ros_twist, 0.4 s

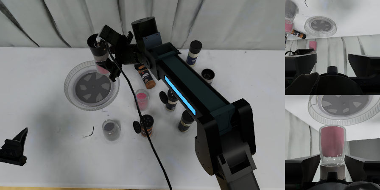R 547 141 158, 22 86 -47, -96 27 3, 49. L 283 307 244, 81 -12 -58, 15 99 0, 68. Camera 149 1 719, 44 2 -90, 3 -100 -1

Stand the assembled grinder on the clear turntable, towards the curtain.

right_twist: {linear: {x: -0.001, y: 0.002, z: -0.042}, angular: {x: 0.01, y: 0.01, z: 0.01}}
right_gripper: {position: 0.033}
left_twist: {linear: {x: 0.000, y: 0.000, z: 0.000}, angular: {x: 0.00, y: 0.00, z: 0.00}}
left_gripper: {position: 0.070}
